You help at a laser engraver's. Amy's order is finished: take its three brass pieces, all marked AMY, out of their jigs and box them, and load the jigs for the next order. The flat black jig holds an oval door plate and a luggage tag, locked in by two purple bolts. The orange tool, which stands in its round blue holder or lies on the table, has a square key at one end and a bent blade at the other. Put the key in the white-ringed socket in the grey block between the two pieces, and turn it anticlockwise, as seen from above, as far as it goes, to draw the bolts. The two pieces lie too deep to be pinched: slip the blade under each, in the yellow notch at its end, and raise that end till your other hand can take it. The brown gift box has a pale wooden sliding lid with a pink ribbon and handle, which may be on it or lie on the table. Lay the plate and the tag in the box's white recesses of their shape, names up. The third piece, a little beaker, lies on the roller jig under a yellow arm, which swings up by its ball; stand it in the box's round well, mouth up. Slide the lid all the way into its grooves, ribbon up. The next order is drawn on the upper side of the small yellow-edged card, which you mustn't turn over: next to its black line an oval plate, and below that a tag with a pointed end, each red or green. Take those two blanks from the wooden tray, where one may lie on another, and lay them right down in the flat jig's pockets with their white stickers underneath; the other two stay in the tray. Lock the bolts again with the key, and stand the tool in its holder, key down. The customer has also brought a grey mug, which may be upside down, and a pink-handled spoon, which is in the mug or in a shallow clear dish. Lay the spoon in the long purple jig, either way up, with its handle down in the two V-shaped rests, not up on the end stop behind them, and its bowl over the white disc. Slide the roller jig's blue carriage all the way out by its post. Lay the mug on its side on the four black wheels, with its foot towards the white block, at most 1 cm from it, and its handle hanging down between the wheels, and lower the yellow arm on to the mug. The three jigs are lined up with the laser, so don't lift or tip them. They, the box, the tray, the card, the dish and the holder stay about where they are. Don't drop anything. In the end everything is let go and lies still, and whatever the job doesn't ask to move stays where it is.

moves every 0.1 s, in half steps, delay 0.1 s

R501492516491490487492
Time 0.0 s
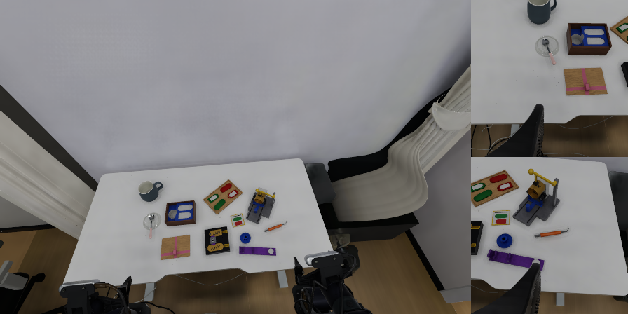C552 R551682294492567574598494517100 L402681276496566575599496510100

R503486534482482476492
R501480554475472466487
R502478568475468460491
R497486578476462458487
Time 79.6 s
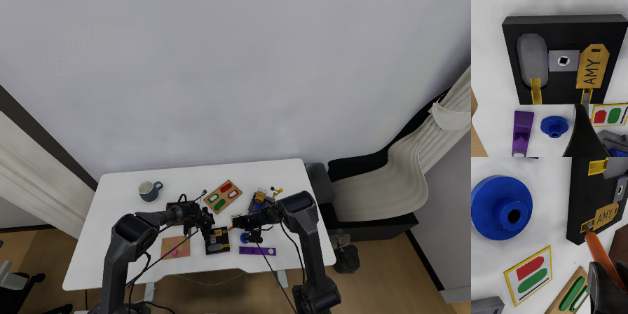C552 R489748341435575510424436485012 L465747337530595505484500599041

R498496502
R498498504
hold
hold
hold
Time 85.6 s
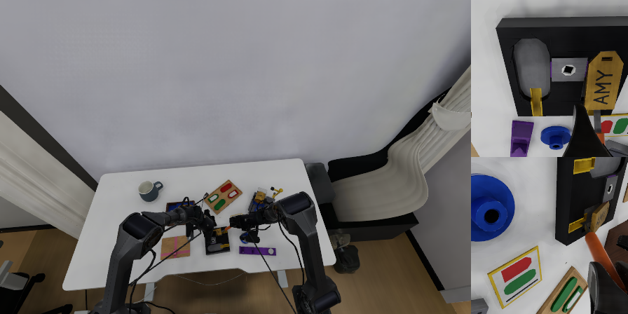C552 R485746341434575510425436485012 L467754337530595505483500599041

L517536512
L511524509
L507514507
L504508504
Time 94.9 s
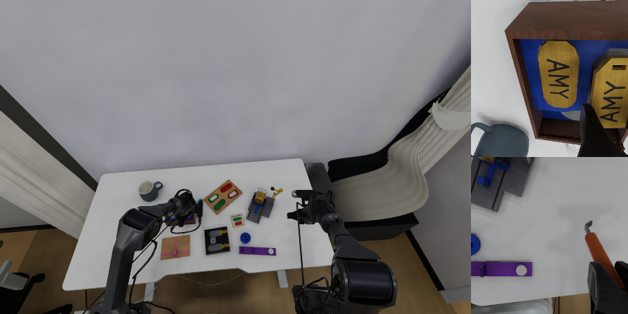C552 R557712335500597525600500500012 L422752358465592516504518402030

L503506494
L503506490
L503506486
L507506489
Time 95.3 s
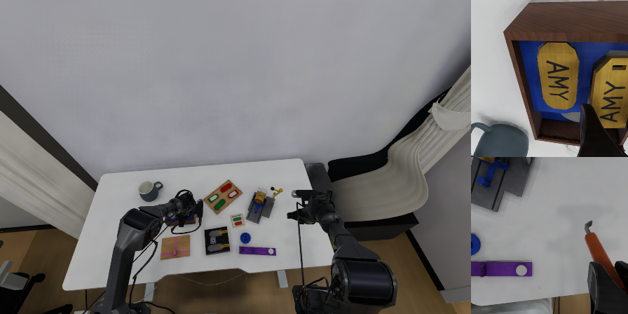C552 R557712335500597525600500500012 L423752358465592517504519402030

L511506489
L515506491
L515506493
L508508495490498495500
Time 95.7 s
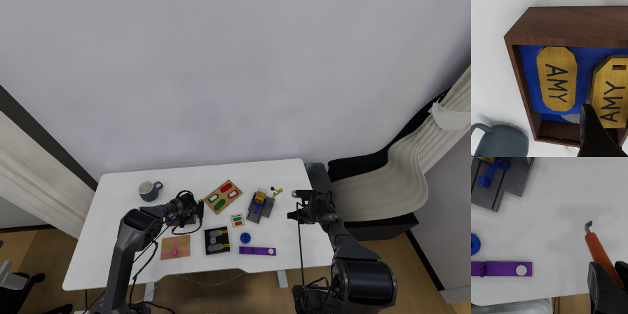C552 R557712335500597525600500500012 L423752358465592517504520402030

L506508497483496490500
L504510496479494486500
L502512496477494484500
L502510496477494484500
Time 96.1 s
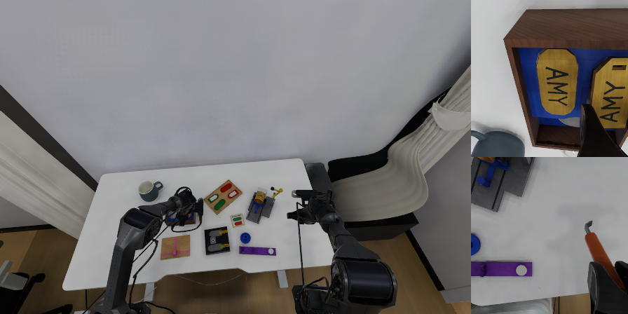C552 R557712335500597525600500500012 L424753358469594510507513401030

L502510498475494484500
L502510496483496488500
L502508496491498493500
L504506496494498496514
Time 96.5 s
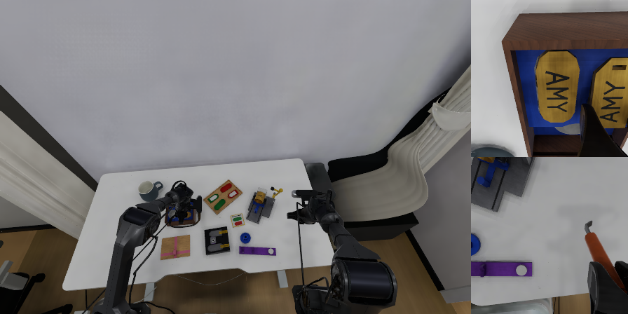C552 R557712335500597525600500500012 L423753358475597500509503400030

L502506496496498498506
L502504496
L500502496
hold
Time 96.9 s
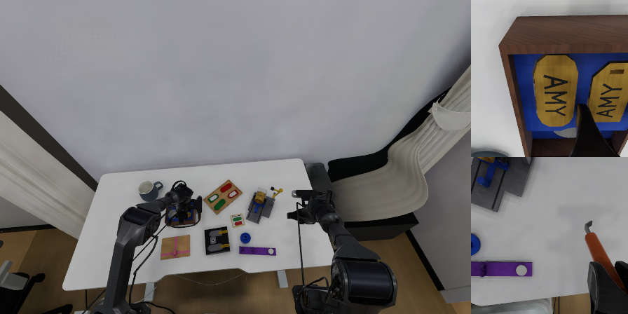C552 R557712335500597525600500500012 L424754358476597499510502400036

hold
hold
hold
hold
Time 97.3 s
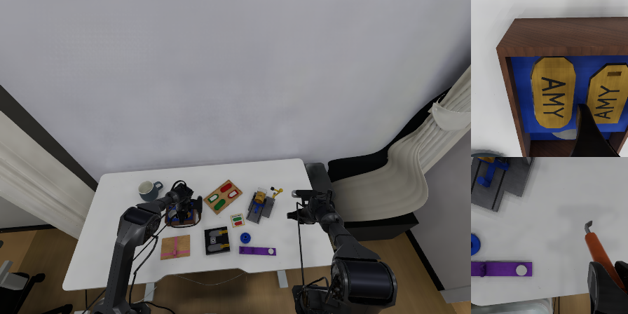C552 R557712335500597525600500500012 L424754357476597498510501401036

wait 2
L502482500
L502464500
L524446506503500494500
L543430510507498489500
L590456522516498475500
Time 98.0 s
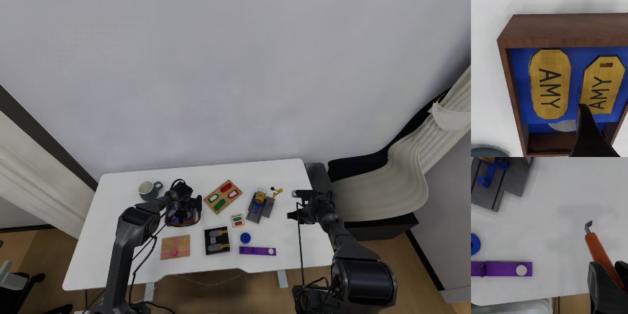C552 R557712335500597525600500500012 L425750357477597497511500401036

L630490529523498464500
L656512531528494456506
L666520536530490452506
L666518532530486450506
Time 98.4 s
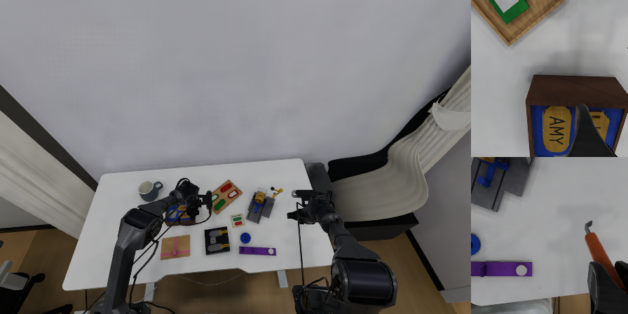C552 R557712335500597525600500500012 L444748360494600507513507401039

L664514530528484450500
L664504530529480448505
L666496528529476446500
L666486528531470442506
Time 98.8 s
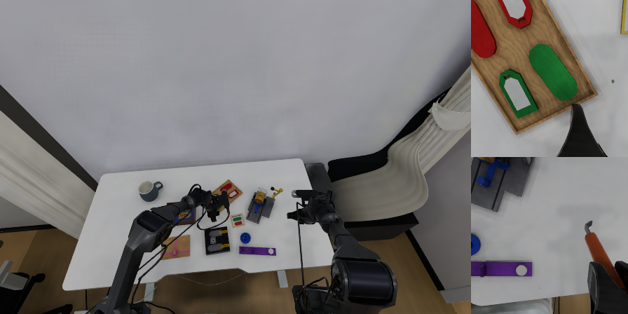C552 R557712335500597525600500500012 L469752364519596521525516405046

L664478526531468440505
L650470525529464440506
L634464524529462444500
L607464519526462450505
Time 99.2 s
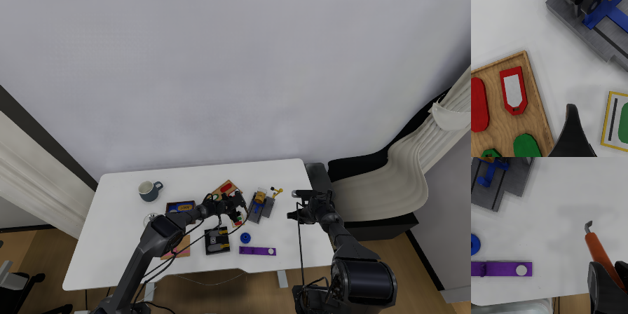C552 R557712335500597525600500500012 L495751367541582540547519414054

L589462518524464456500
L579460513524458452500
L577456511527448446500
L560454503529442444500
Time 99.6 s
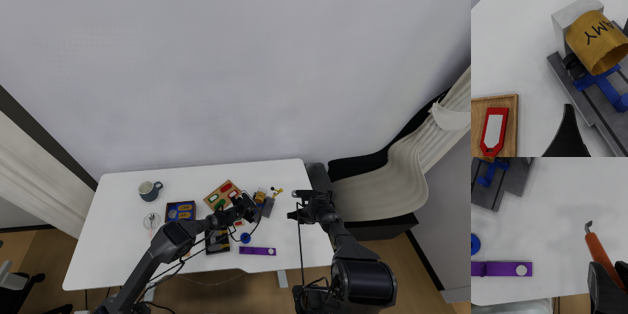C552 R557712335500597525600500500012 L508748369548568556564516425057

L541456495529438446500
L517462493526446456500
L501466494521456466500
L494472499514472479500
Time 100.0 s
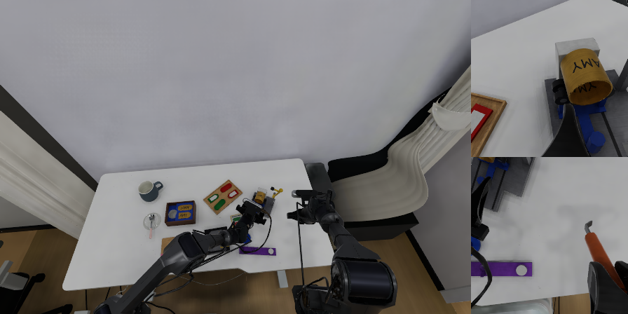C552 R557712335500597525600500500012 L516744367540544580588504453057

L496476504511484489500
L500480504509492493500
L502482504506496497500
L504484502506498497500
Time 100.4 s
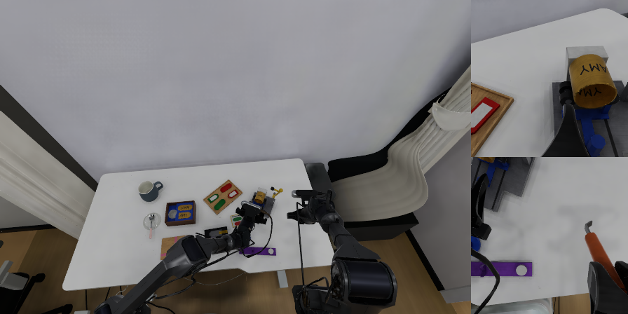C552 R557712335500597525600500500012 L515743367535540585592501461057

L504484500504498496500
L504486500
L502490500
L502492502
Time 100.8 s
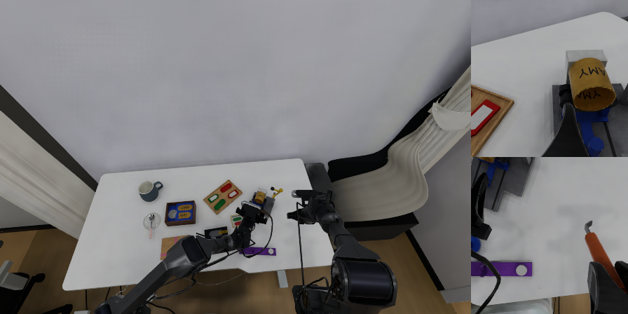C552 R557712335500597525600500500012 L515742367535538586592501462057

L500494502
L500494500
L500496500
L500496500
hold
L506510521
L513522541
L514534549
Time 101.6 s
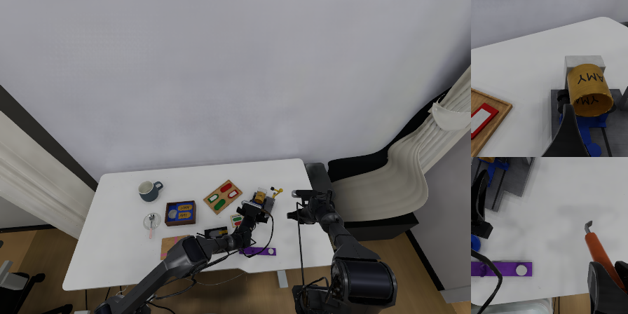C552 R557712335500597525600500500012 L517741369536536586593499462057

L508548547497500506500
L503550536495500508500
L503544530496500506500
L503532516496502506500
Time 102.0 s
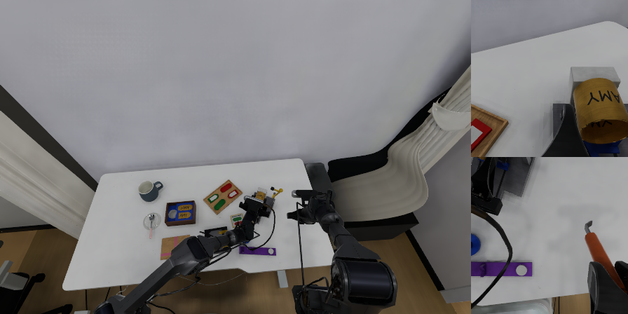C552 R557712335500597525600500500012 L519745377534535587593499464057

L501524506496504506500
L498520502496502504500
L496520500
L496520500
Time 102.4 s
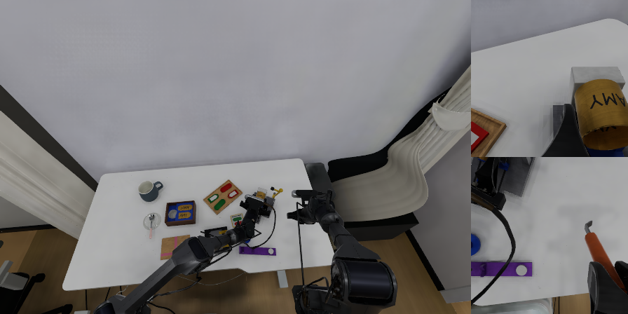C552 R557712335500597525600500500012 L520746378534536587593499463057

L496520500
L496516500
L498510500
hold
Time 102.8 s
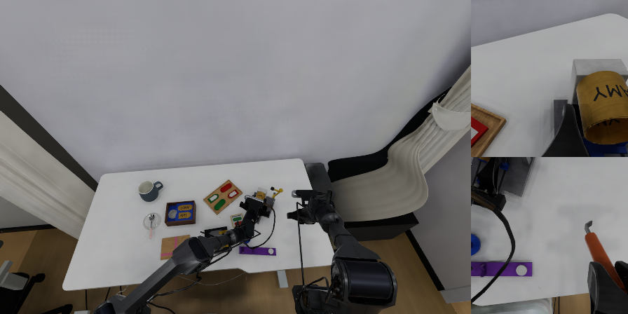C552 R557712335500597525600500500012 L519748378534537586593499463057

hold
L500500500500502500460
L500500500500502500460
L498500500500500500460
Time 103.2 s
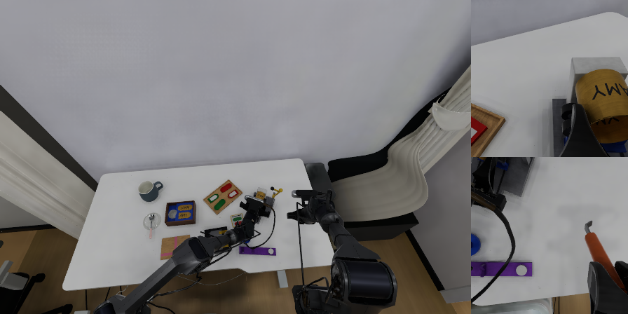C552 R557712335500597525600500500012 L519748378535537586593500463044

L500500500502500502460
L500500500502500502460
hold
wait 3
L499486494
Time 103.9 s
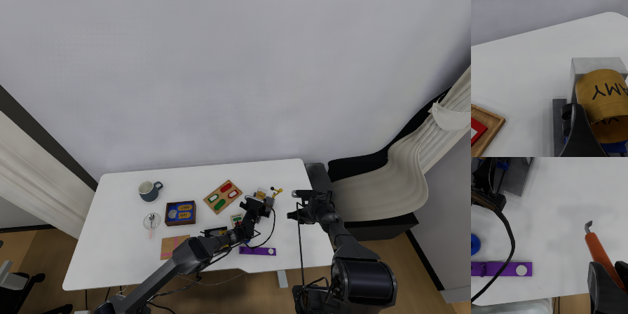C552 R557712335500597525600500500012 L519748378535537586593500463044

L499472488
L490446481498498498490
L482420480497496494490
L445404491482480478490
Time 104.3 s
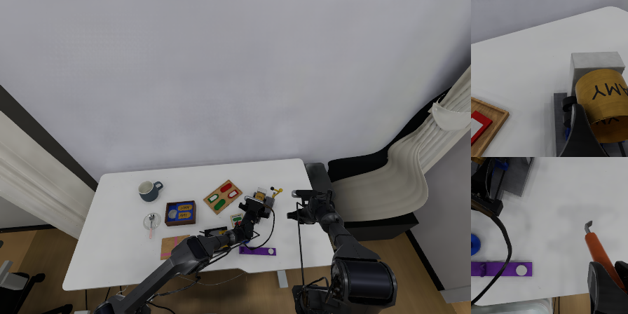C552 R557712335500597525600500500012 L518747375534541585593501462044

L413398503469466463490
L402414522458462446490
L398438541451466436490
L405462550450472433490
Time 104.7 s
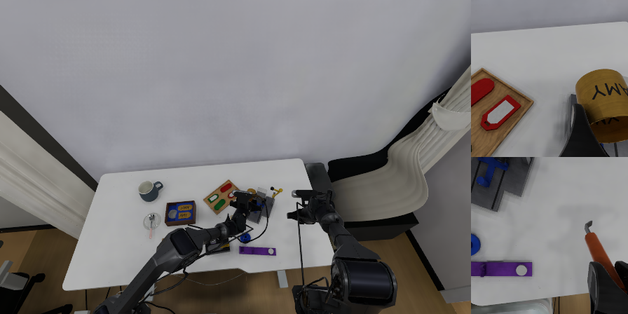C552 R557712335500597525600500500012 L505734376529549582596479479044

L416474549448478433490
L417480535447480439490
L412482521446478445490
L419486505452480456490
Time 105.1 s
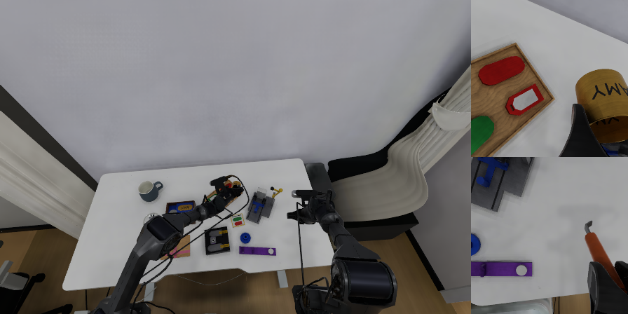C552 R557712335500597525600500500012 L488732384535561571583444507044

L428488498457480464490
L415492487453476468490
L395494479445468467490
L376496467436458468490
